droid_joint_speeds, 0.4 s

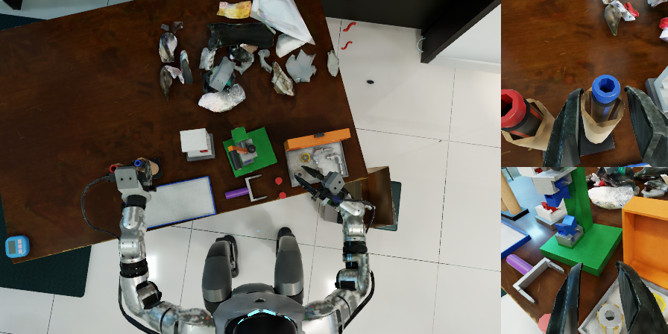R joints -22 -40 7 26 41 0 53, 349 -142 106, 65 75 -13, 73 -66 -18, 26. L joints -22 50 7 3 -50 40 0, 391 292 152, 91 0 -42, 1 -100 1, 33. Camera 261 5 1189, 10 -1 -99, -5 -100 0

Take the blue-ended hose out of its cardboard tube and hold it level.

[0.00, 0.00, 0.00, 0.00, 0.00, 0.00, 0.00, 0.66, 0.00, 0.00, 0.00, 0.01, 0.00, 0.00, 0.00, 0.56]
